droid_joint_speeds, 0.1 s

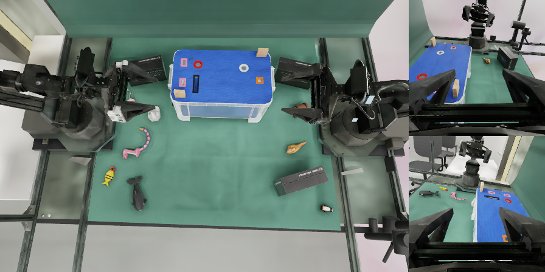R joints 1 -54 70 1 -14 -11, 4 -173 273, 1 100 -5, 98 0 19, 74. L joints 0 -53 68 -1 -11 -4, -3 178 290, 2 -100 -7, -100 -2 8, 74. Camera -302 24 873, 30 2 -95, 2 -100 -1

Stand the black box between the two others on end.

[0.36, 0.01, -0.08, 0.15, 0.32, 0.06, 0.08, 0.00, 0.00, 0.00, 0.00, 0.00, 0.00, 0.01]
